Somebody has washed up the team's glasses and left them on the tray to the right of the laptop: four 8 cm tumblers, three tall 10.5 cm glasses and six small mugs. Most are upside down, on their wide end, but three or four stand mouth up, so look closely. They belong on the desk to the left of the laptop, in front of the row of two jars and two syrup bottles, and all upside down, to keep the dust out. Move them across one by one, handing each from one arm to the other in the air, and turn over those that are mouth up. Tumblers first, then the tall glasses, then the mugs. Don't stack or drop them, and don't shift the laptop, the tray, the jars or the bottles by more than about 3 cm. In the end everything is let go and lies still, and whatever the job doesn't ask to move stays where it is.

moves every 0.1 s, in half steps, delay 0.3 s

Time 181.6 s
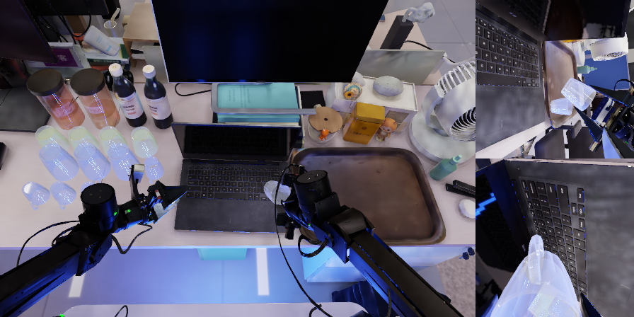C559 R529680331471572563484562423053 L473676329584526548534406493087

R446454499548472508490 L515482482496512483500
R446452496548474508490 L514484483496510486500
R444452492548472508490 L513486485496510486500
R444452490548472508490 L512488486497510487500
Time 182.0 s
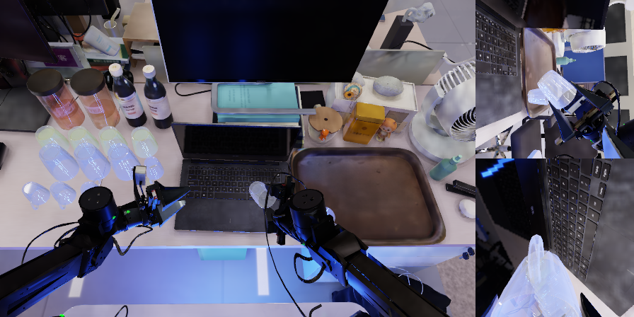C559 R520678329458555572494577437053 L475673326589517542521402496087

R446450489549472510490 L512488486498510490500
R448452488546474510490 L510488488498508490500
R451452488544476510490 L507490488498508490500
R458452488539480509490 L507492488499508492500
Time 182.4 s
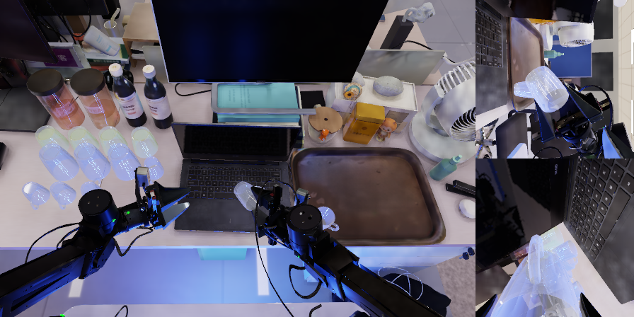C559 R511675326445537575501590456053 L477671324592512538513401498087

R465456489535482508490 L507492488499508492500
R472458490530486507490 L509492489498508493500
R475462490526486506490 L509492489498508493500
R476464491523488506490 L507492488499508494500
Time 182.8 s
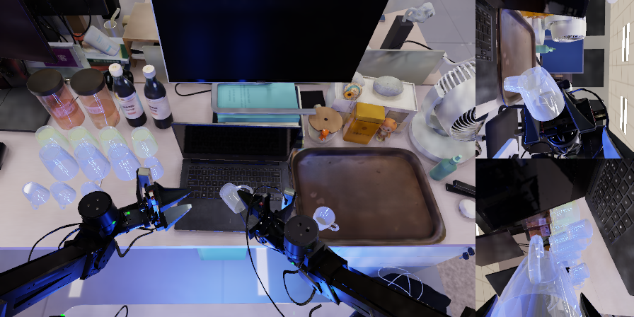C559 R504673324434522572503597474053 L478669323593507536508400500087

R478468492522488508490 L507492488501508493500
R481468492522490508490 L507492488499508492500
R482466490520490507490 L507492488498506493500
R482466490520490507490 L505492491501506496500
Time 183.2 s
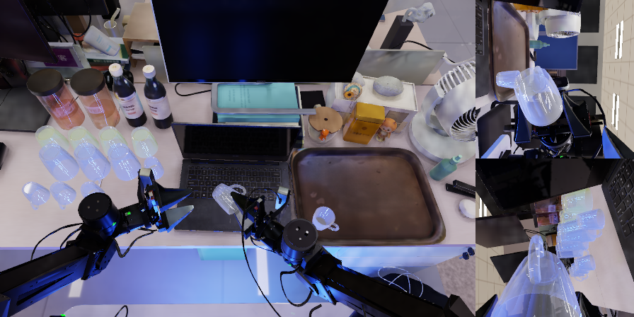C559 R500671322429514569504599484053 L479668322594504534504400502087

R481468489520490507490 L504496495
R486470491518492507490 L504498495
R491470495513496506490 L503498497
R494474498512498505490 L501498496
